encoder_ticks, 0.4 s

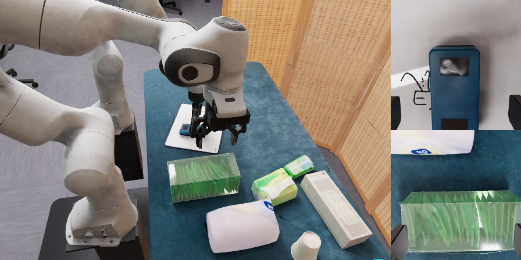R joints 0 -41 0 -155 0 112 46, 320 -248 293, -3 -1 -100, -100 0 3, 85. L joints 17 -9 -44 -162 -14 154 -40, 336 104 88, 0 1 -100, -32 -95 -1, 85. Camera 163 -773 839, 14 73 -67, 98 -18 1
2049,1581,2051,290,2043,3317,2567,85,2246,1945,1544,208,1891,3804,1591,85

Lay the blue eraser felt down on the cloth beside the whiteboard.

2049,1581,2051,290,2043,3317,2567,85,2295,2140,1592,219,2301,3935,1298,85
